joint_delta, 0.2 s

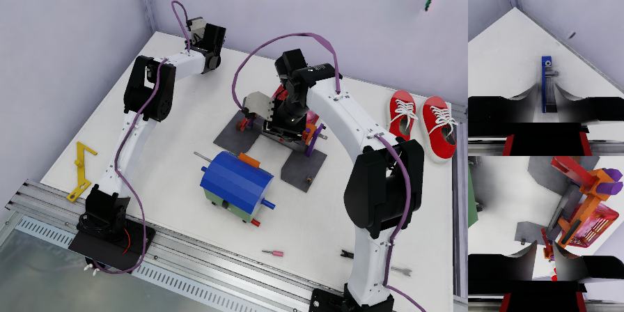R joints 37 117 107 -63 -8 -63, 361 -41 123, 14 27 -95, 97 17 19, 36. L joints -5 151 122 -9 -41 -28, 649 348 22, 65 60 -46, 68 -73 1, 37. Camera -153 -67 800, 50 17 -85, 33 -94 1

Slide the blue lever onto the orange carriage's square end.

R500510475526501506499 L500500500500500500499
